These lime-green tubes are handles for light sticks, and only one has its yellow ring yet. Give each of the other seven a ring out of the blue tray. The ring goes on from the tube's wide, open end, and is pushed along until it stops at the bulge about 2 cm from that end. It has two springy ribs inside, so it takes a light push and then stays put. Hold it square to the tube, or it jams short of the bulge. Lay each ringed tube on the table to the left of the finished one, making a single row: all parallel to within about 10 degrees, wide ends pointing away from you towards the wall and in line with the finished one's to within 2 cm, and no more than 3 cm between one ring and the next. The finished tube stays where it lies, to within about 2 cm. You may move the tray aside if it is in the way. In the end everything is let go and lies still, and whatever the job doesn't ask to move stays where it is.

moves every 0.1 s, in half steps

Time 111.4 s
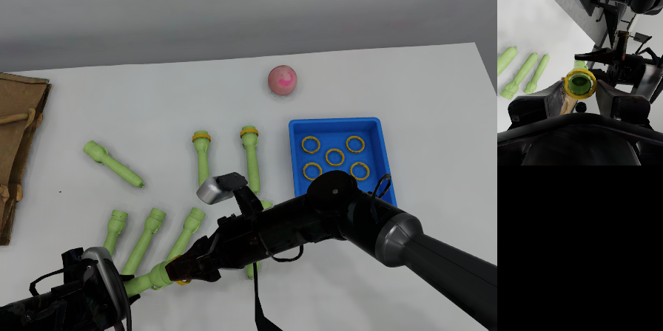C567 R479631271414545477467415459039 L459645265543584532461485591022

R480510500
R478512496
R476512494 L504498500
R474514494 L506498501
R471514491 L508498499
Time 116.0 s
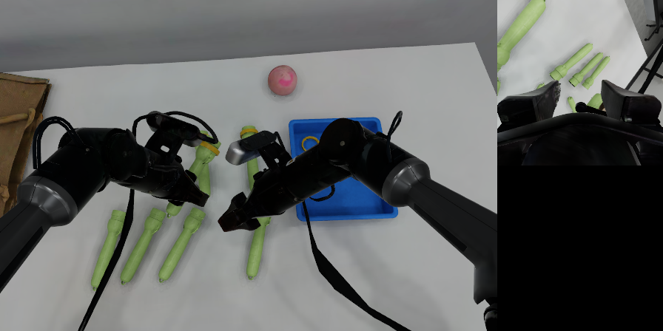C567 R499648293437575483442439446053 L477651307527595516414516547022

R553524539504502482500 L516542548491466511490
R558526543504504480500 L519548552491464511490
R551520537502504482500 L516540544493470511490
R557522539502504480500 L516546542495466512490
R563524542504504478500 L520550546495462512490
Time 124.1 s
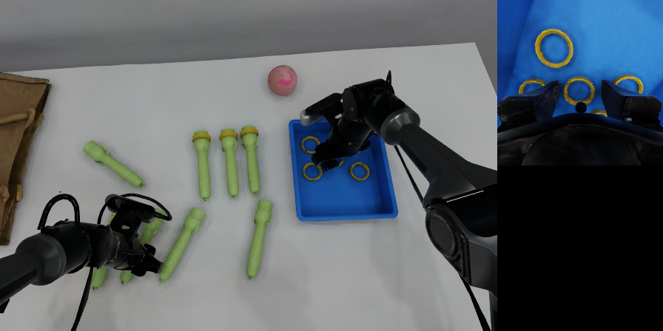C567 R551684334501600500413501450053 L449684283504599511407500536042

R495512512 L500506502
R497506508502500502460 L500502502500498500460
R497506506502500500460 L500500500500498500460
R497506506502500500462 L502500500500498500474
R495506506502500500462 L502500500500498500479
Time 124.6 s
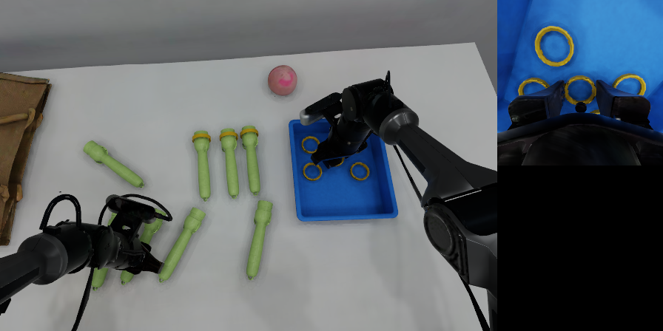C567 R551685334501600500413501450039 L449685283504599511407500536022

R495506506502500502462 L502500500500498500479
R495506506 L502500500500498500479
R495474506506498503490 L502468498
R495440508510498503490 L500438496
R471416489509498513490 L504412482503512494490
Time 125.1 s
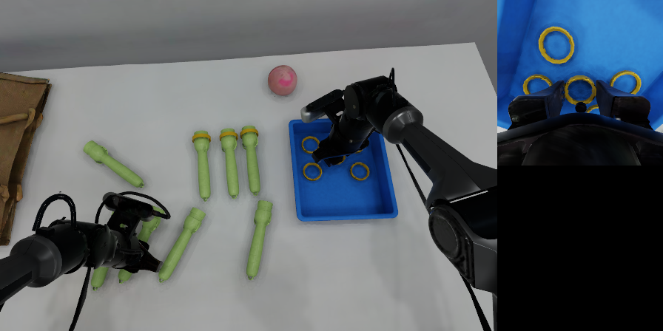C567 R551680334500600502413501450039 L449680284505599512407500536022

R448404471504494520490 L507400470503524490490
R432428454498492526490 L509416467505532490490
R423454445494490528490 L513438465505530488490
R419470441490488527490 L513452467505528488490
R417478440490488527490 L515458469507526489490
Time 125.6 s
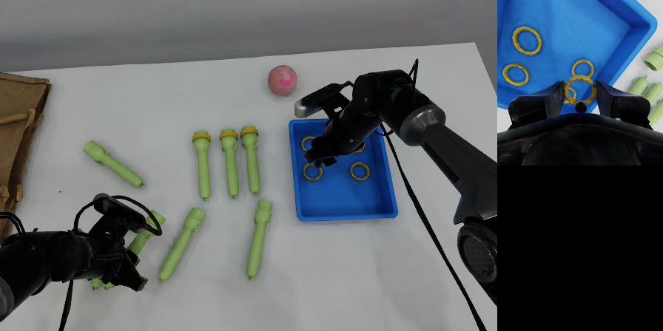C567 R540667326484599501416487448039 L450666278513598515417503555022

R419476441490490527490 L514458473509526489490
R421474441490490527490 L514458473509526489490
R421472441490490527490 L516460473509526489490
R421470441489492529490 L518460474511526489490
R423468441489492529490 L518462474511524489490
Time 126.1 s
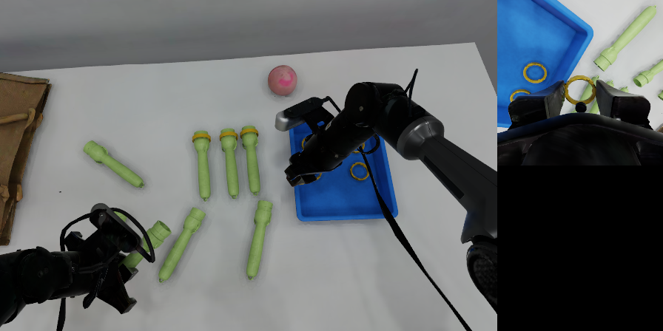C567 R526661315467594492422468446039 L452659274523595520429502571022

R425466439491492529490 L518462476513524489490
R427464437491492529490 L518462476513524489490
R427462439491492529490 L520464476513524489490
R429460441491494529490 L520464476515524489490
R431458442491494531490 L522464478515524489490
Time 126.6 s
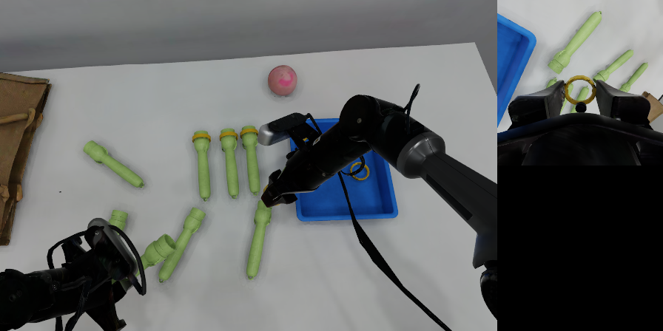C567 R514654302451586484431450447039 L455653270531592525443497582022

R433458440491494531490 L522464478515524489490
R433454438493496532490 L522466480517522489490
R435450438493496532490 L520468480517522489490
R437450442493498532490 L520468482517520491490
R439446444493500532490 L520472484515518491490
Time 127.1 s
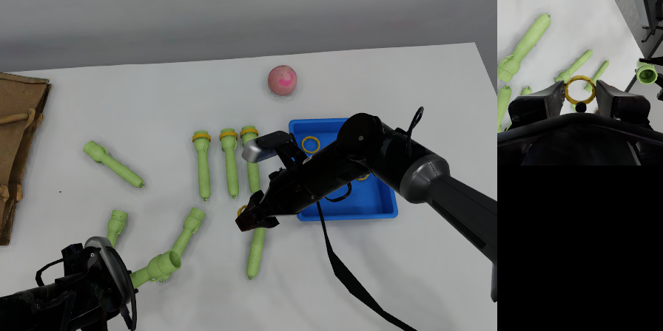C567 R502645290435573478443434450039 L457648267539587530456488589022

R441444444493500534490 L517476485511514493490
R443444445493500534490 L517478487509512493490
R445444445493502534490 L513482489505508494490
R448446449493504532490 L511486493503504494490
R454452456496504528490 L509490495501500494490
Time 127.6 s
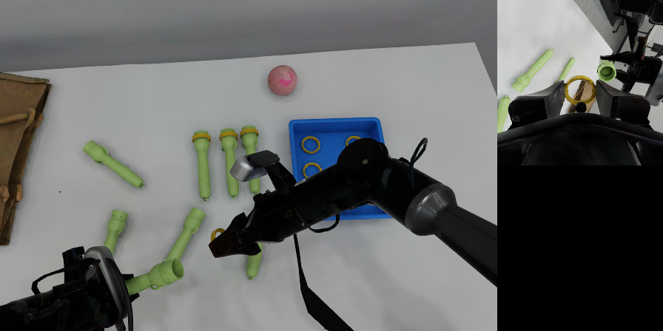C567 R493634278421556475458421456039 L458646266542585532462484591022

R465462469496504522490 L509492495501500494490
R466476477499502516490 L509490495
R466486481499502512490 L508490497
R467492483501502510490 L508490497
R469494485501502508490 L508490497
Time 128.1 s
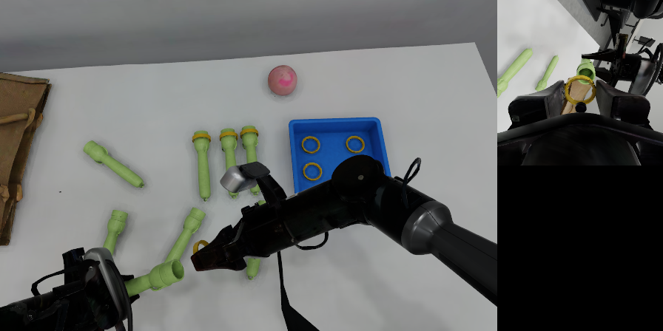C567 R487631273416549475464416459039 L459646265542585532462484591022

R475494490501502508490 L508490497
R477498492501500506490 L508490497
R478502494 L508490497
R476506494 L508490497
R478508496 L506494497
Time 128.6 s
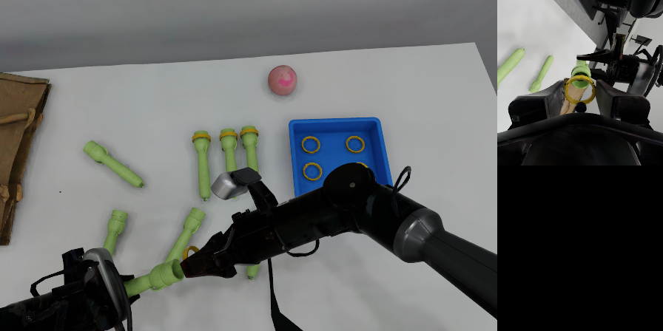C567 R484630271415547475466416458039 L459645265543584533462484591022

R482508498 L504496498
R486506501
R490504503
R490502503
R490502503
R490502503
R490502503
R490502501
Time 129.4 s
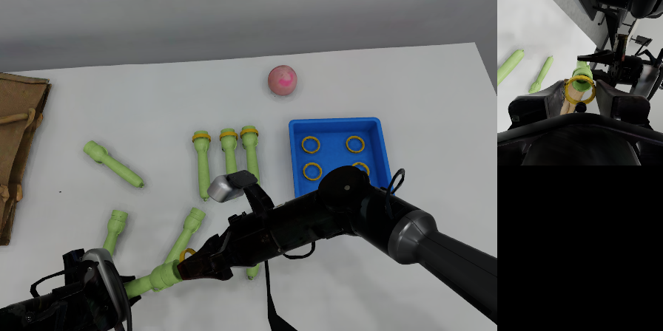C567 R483631271415547475466416459039 L460645265544584532462485591022

R492500501
R494500501
R496500502
R496500502
R496498502
R496498502
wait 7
R496502496
R493504493
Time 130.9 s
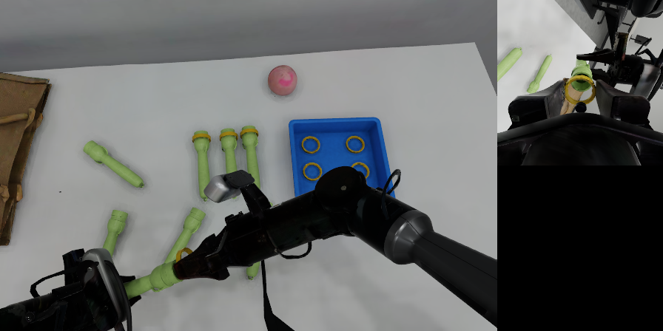C567 R482631271415546476466416458039 L460645265544584532462485591022

R491506491500500498490
R491508489
R495506491
R498504496
hold
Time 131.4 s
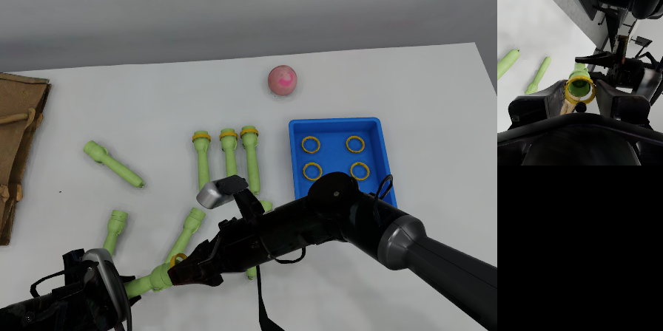C567 R480632269415547476466416457039 L460645265544584532462485591022

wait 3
R498504498
R494506497
R494506497
R496504498
hold
hold
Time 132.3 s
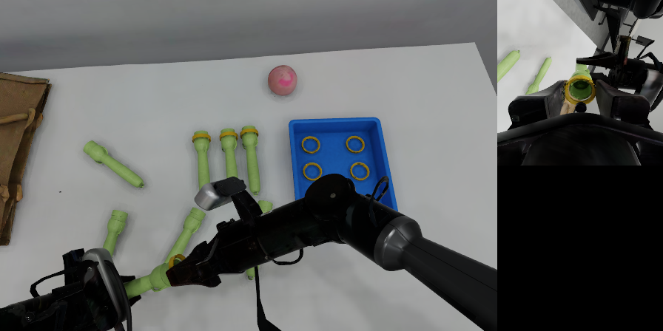C567 R479633269415547476466416458039 L460645265544584532462485591022

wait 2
R496502498
R492502497
R488506497
R486508497
R484510497
R482510494
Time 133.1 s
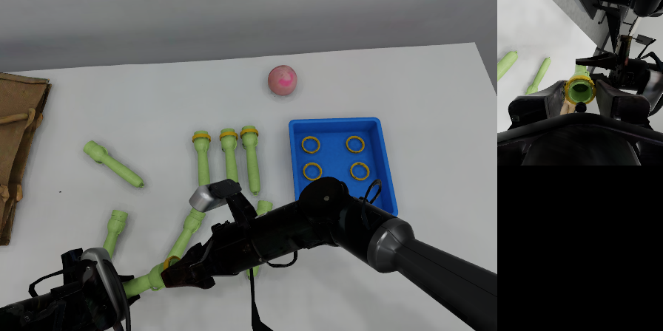C567 R477634269415547476465416459039 L459645265544584533461485591022

R484508497
R486508497
R484508497
R488508499
R492504499
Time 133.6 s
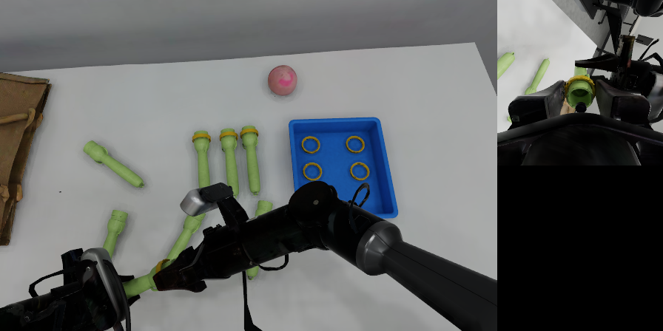C567 R475635268415547476465416459039 L459645265544584533461485591022

R496504500
R496504500
R496504500
R496504500
R496504500
R496504500
R496504500
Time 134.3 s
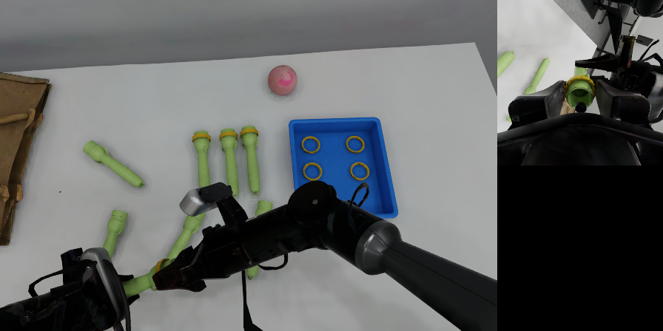C567 R474635268415547476466416458039 L459645265543584533461484591022

hold
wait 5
R500500500500500500522
R500500500500500500522
R512494503500500500518
R527480510 L496500504
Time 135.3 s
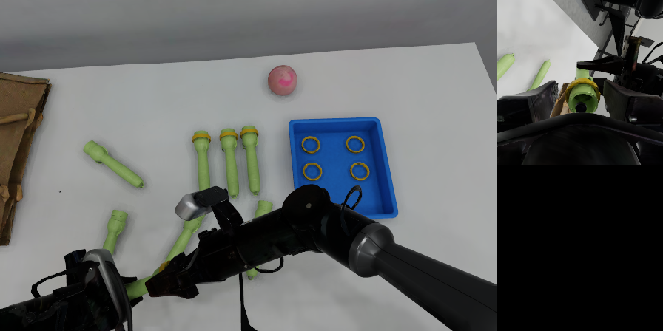C567 R473636267416548476465416458059 L460644265545584532462486591022

R549470518 L493500532490486501490
R566462522502500500500 L495498558478474500490
R574480529507496495493 L493506576470464501490
R575502535511492487493 L493514578466462503490
R571522540516488481500 L493522576468460503490
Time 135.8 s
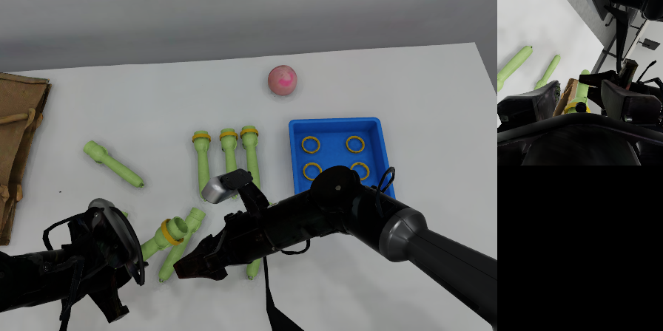C567 R484635274418553477462421452053 L461643277541587527446499584022

R566528546518488480500 L493526576467460505490
R566532548516488479500 L493532576469458507490
R568536548516490477500 L493536576471456509490
R570536548516490477500 L495542576473456510490
R572536551516490475500 L493546576475454510490
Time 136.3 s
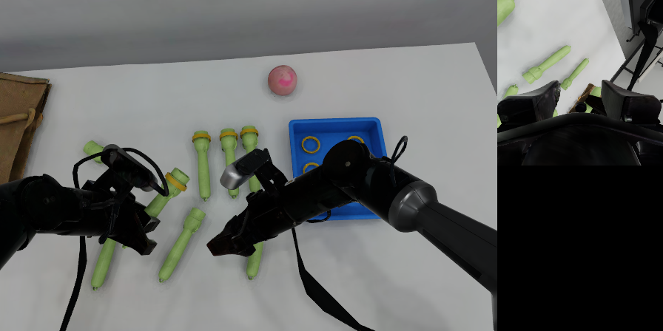C567 R494644284429567480456435438053 L463648293532593519424513563022

R576536553514492475500 L493548574479454512490
R578534553514492475500 L493552574481454514490
R580532551512494475500 L494554572483454515490
R582530550512494475500 L494556570485452515490
R584528550512494475500 L494560568489452515490
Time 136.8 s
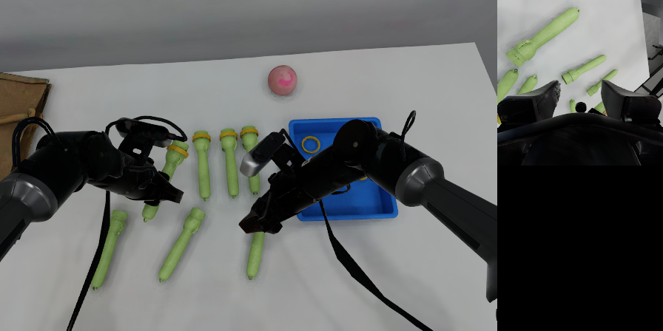C567 R507652295442580485451451428053 L464658308519597514407514534022

R586526550510494475500 L494562568491452515490
R588526550510494475500 L494564564493452515490
R590524548510496475500 L492564564495452516490
R590522546510496475500 L493568560499452516490
R590520544510496475500 L493574556501454516490
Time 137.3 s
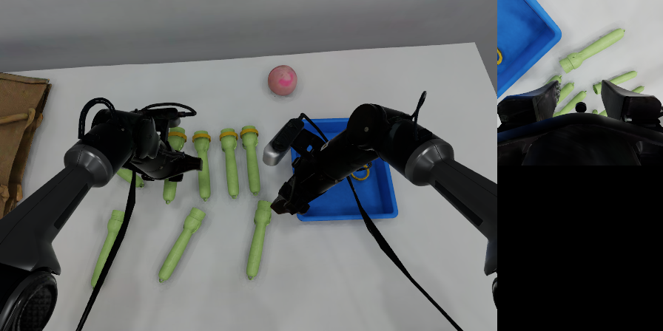C567 R521658305456590491448467421053 L466671320506599513400506501022

R569510532506498482500 L490556539501468512490
R572510531506498482500 L488556525501478508490
R579510535506498478500 L486562521503486508490
R593512540506496474500 L487560515503492506490
R601512543508498475500 L489554515506496505490
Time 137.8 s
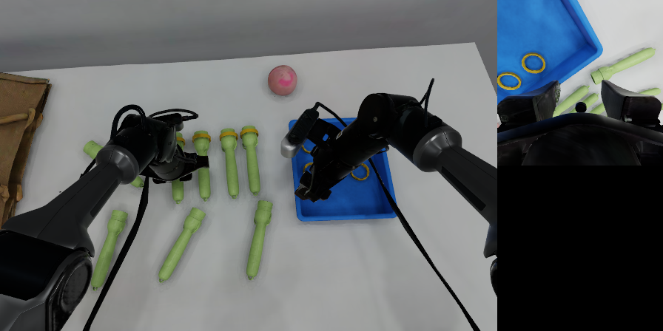C567 R533662313469595496448479417053 L466682323500599511401502487022

R603512541506498474500 L491532515506500503490
R603510541506498472500 L491516513506500503490
R603508541506498472500 L489510511506500505514
R603504537506500472500 L489510511504500504514
R605504536506500472500 L487484509504498502511
